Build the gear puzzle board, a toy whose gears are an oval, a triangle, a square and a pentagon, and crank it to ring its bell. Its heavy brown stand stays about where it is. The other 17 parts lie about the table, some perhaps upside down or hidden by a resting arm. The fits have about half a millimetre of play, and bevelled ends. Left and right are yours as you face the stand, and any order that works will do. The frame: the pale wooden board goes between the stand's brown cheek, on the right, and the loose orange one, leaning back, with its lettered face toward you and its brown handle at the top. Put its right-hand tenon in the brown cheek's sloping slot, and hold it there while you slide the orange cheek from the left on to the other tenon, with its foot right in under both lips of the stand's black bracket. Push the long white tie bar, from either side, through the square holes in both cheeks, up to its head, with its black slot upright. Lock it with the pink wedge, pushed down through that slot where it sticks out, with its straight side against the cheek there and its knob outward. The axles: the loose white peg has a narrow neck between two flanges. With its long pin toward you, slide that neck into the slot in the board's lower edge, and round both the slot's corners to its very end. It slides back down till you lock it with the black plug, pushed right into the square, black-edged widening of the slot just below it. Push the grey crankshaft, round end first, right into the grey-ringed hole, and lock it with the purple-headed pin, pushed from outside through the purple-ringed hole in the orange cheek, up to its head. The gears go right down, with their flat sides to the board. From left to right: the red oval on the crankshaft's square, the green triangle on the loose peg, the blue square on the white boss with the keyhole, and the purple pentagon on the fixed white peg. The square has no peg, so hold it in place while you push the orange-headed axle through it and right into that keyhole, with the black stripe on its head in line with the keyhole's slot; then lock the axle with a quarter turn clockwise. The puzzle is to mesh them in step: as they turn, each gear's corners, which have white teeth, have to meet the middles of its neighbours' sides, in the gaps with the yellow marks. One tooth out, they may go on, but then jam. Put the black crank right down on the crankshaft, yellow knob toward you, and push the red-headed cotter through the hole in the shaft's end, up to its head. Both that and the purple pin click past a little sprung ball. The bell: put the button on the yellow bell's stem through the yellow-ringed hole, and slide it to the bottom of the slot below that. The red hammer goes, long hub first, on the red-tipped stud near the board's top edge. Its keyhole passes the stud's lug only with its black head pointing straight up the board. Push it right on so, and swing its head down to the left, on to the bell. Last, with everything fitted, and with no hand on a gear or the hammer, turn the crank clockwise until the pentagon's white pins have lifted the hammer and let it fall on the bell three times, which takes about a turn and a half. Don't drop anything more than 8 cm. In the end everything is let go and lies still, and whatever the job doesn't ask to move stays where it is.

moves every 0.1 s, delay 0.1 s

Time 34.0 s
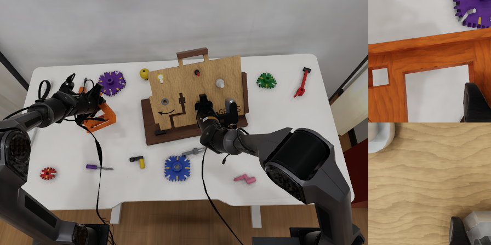C565 R505690349486564576511577437034 L419687355512586550553452570023

L528486505495493475490
L528492505493493476490
L527500504492494476490
L527506502490494476490
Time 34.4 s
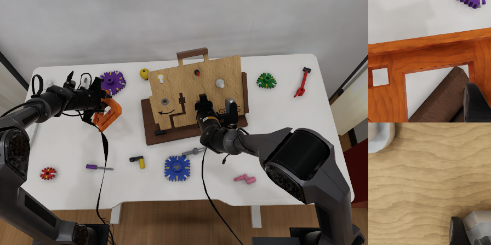C565 R505690349486564575511577437034 L426686356528585546534447578023

L527507502489494476490
L528506502488495476490
L527505502488494476490
L527503502488495476490
